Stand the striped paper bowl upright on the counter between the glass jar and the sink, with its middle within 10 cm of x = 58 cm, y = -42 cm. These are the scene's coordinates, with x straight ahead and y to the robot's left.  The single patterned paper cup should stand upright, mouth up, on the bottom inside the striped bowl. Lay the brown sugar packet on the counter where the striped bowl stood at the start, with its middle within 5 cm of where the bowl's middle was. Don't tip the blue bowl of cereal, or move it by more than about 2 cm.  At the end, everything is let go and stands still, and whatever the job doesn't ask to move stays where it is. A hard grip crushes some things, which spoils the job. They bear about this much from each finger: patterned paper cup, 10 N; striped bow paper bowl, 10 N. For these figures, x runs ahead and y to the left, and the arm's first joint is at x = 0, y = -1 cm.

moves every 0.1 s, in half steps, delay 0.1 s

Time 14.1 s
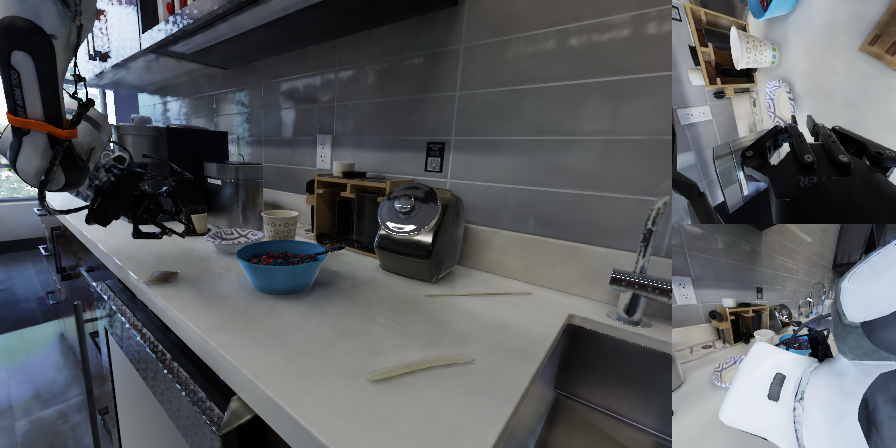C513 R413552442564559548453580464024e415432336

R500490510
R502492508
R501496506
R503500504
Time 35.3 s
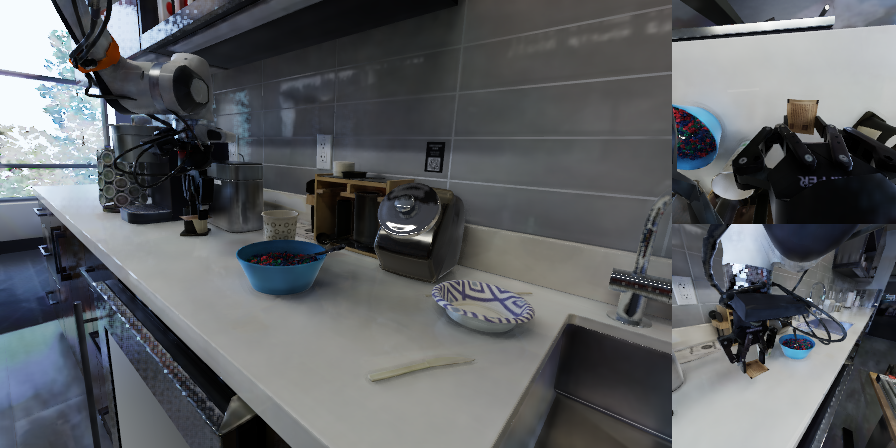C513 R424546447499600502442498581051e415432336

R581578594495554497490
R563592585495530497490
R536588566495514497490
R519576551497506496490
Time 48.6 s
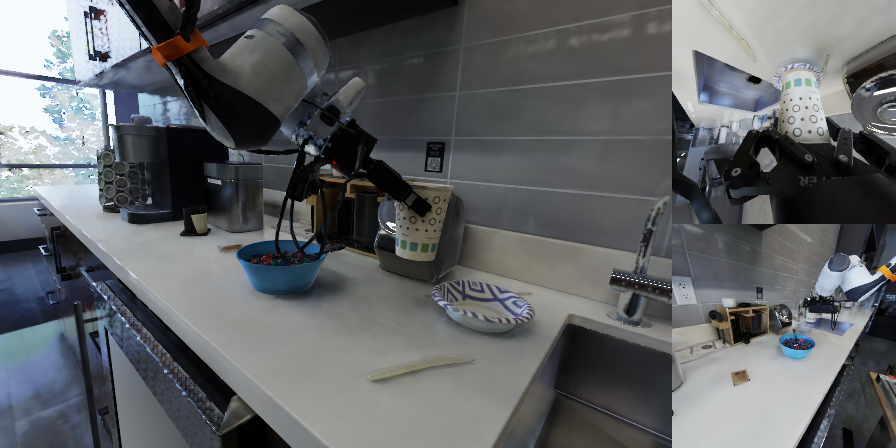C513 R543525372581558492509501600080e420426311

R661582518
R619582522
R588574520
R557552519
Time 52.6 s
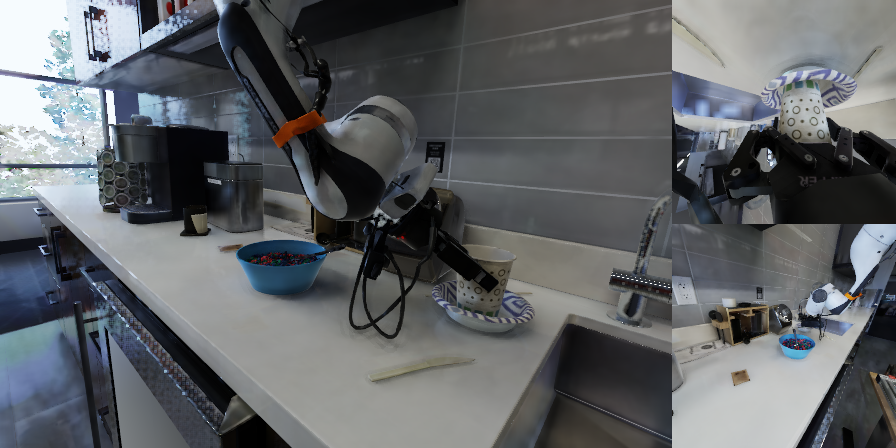C513 R563550372581558491511501599082e440439333

R510512510500500500505
R510512508
R510512508
R510512508
R510512508
R510512508
R510512508
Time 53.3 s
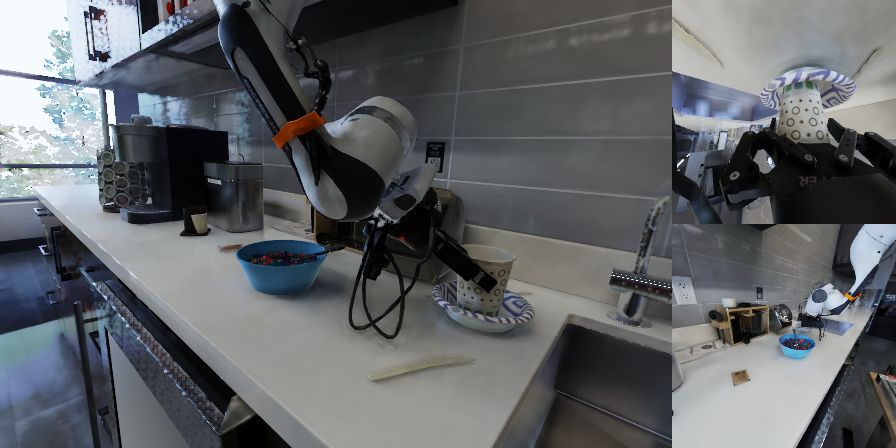C513 R563551372581558491511501599087e440440334

R510510508
R509506504
R506504501
R504500499
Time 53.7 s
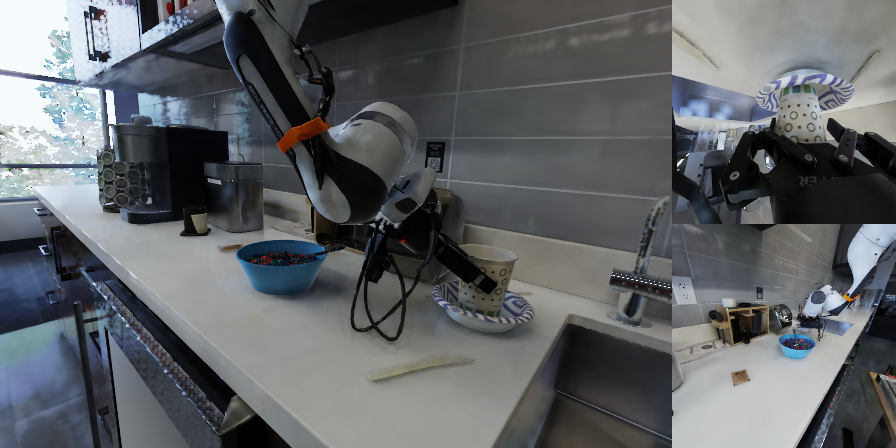C513 R564552374581557491511501599087e441441335

hold
hold
hold
hold
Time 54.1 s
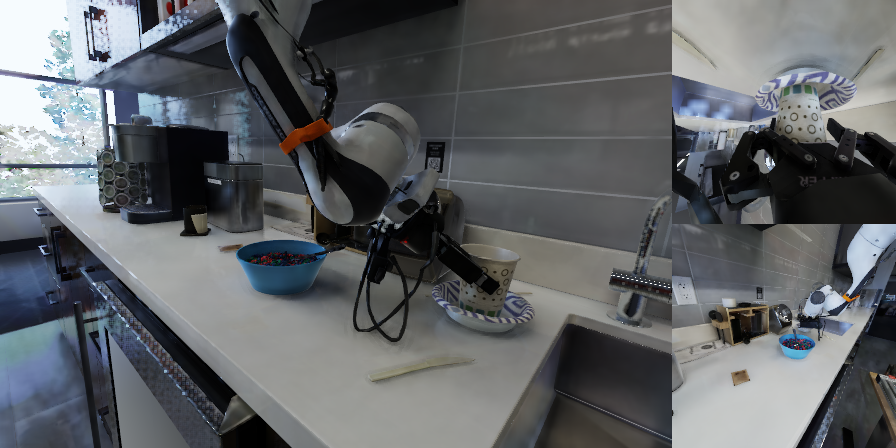C513 R565552374581558491511500599087e441441335

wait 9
R498498498
R497498496
R497498496
R485498497
R473498497
R459494498
R451488500
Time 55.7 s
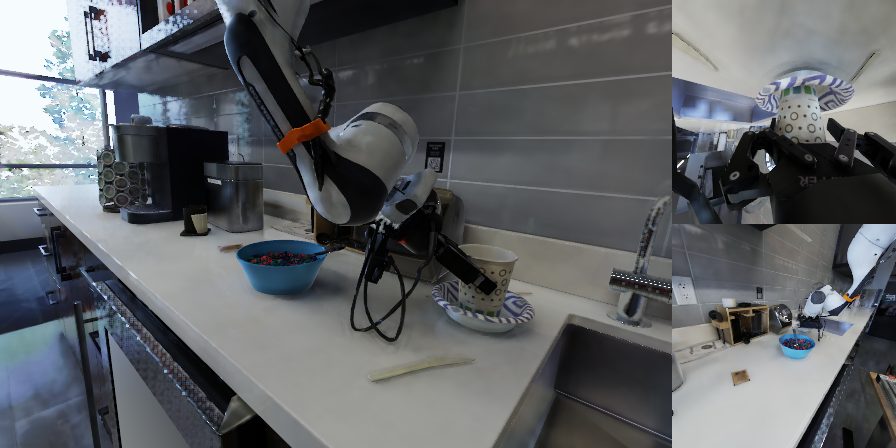C513 R563552374581559491511500599087e440440334

R436462497
R423438494
R412416488
R402402482
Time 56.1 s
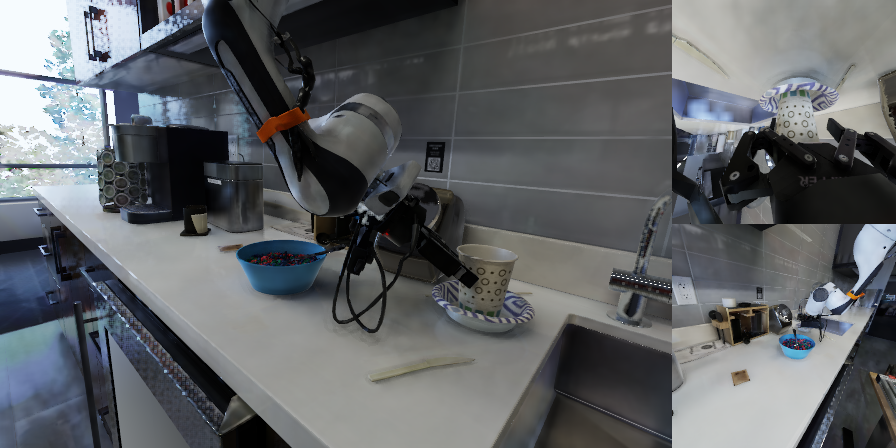C513 R555547375580559493509499600087e435435329

R414414479
R428432476
R452460477
R471480479497504496500
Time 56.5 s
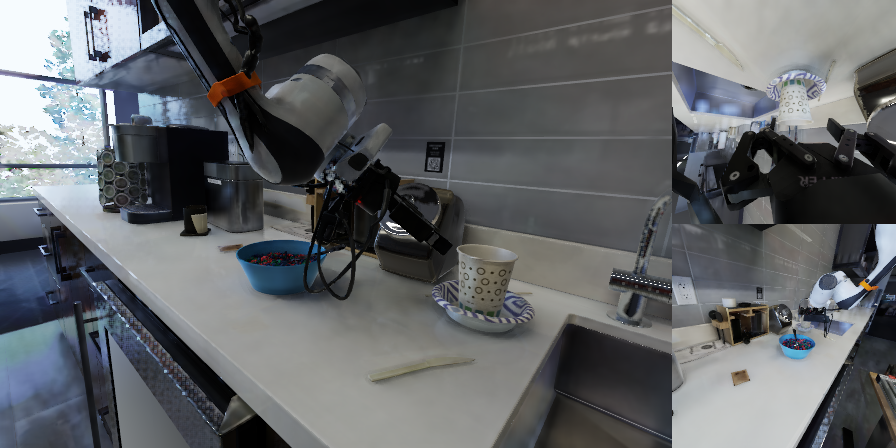C513 R544536374581559494509499600087e426429320

R487494484497504496500
R494498489495504497500
R498498492495504495500
R501496494495504495500
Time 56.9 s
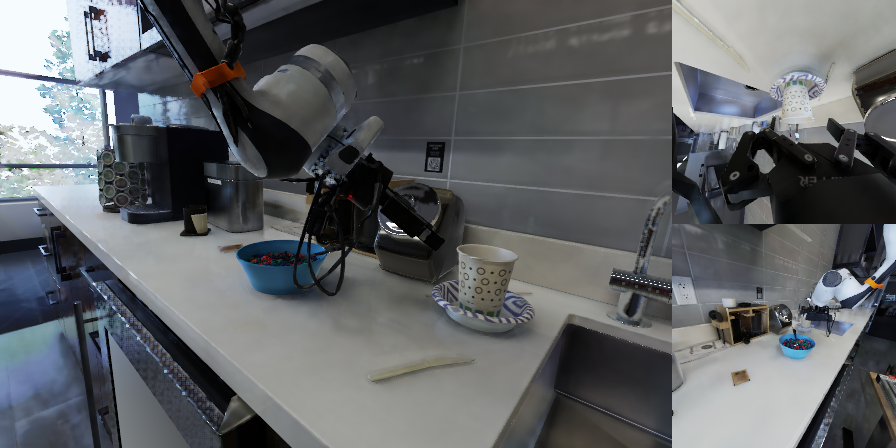C513 R543536373580559493509499600087e424427317

R499496496
hold
hold
hold
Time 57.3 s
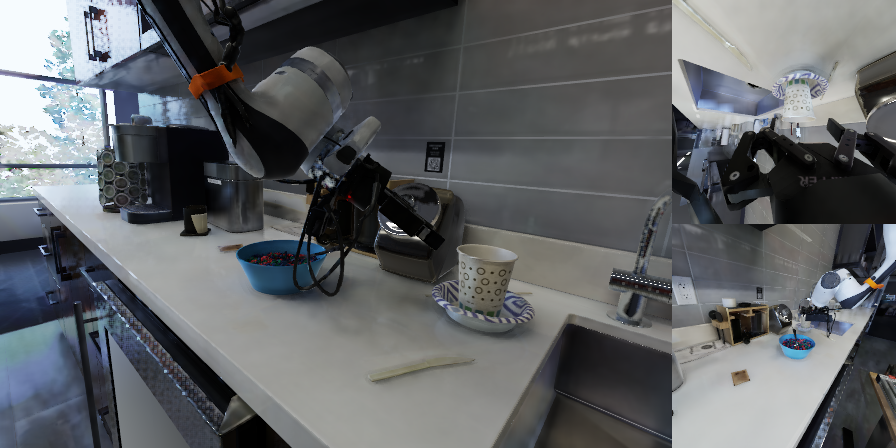C513 R543535373581557491510501599087e424427317

hold
hold
hold
hold
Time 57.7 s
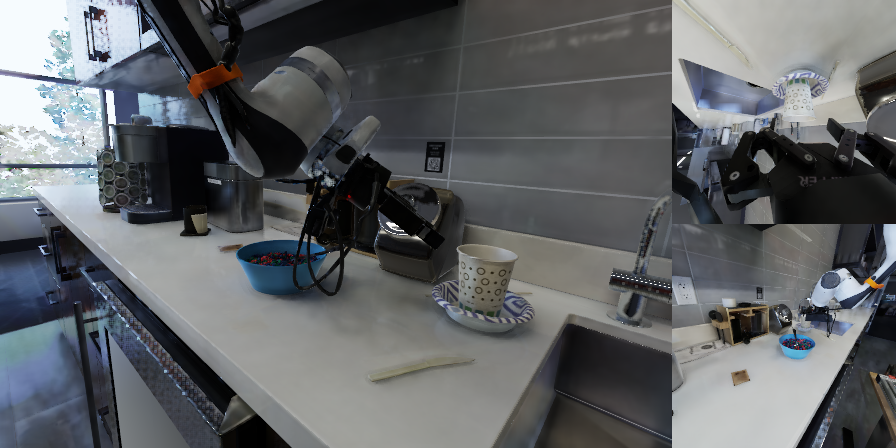C513 R543535372581557491510501599087e424427317

hold
hold
hold
hold
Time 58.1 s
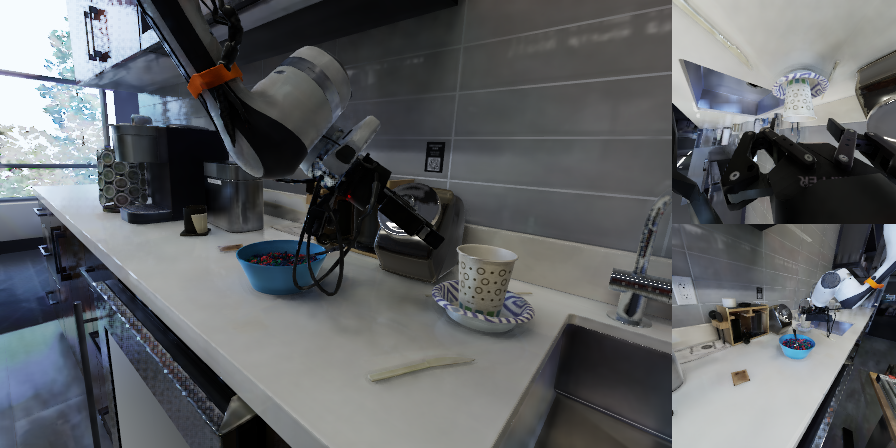C513 R543535372581557491511501599087e424427317

hold
hold
hold
hold
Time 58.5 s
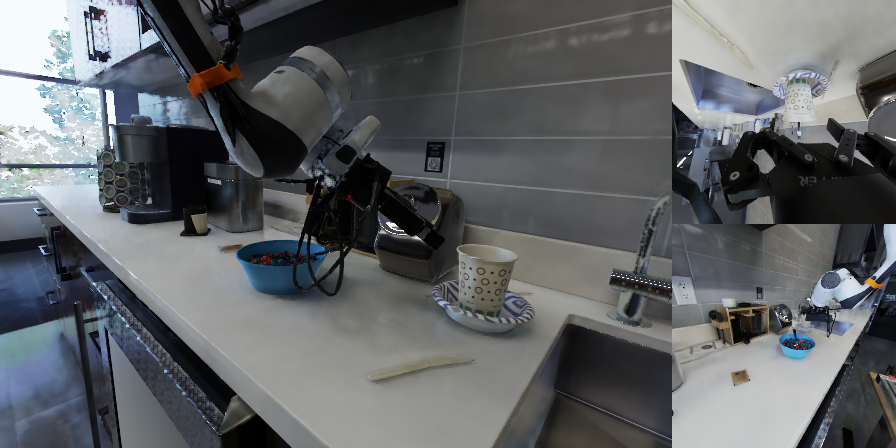C513 R543535372581557491511501599087e424427317

done
